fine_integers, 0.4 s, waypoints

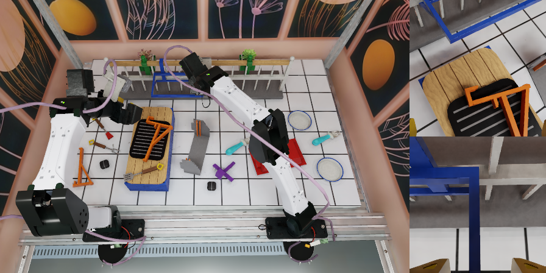R 500 -1 142, 63 -2 -78, -2 -100 1, 38. L 341 237 241, 54 -48 -69, -55 -82 14, 74. Camera -164 1 945, 48 0 -88, -1 -100 0
49961,-130,14222,29479,-197,10437,3801,34113,23693,24124,25203,-6861,9959,7364

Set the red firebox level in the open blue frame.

45996,-1665,19073,29574,-1085,10151,7762,34114,23694,24143,25190,-6877,9939,7436
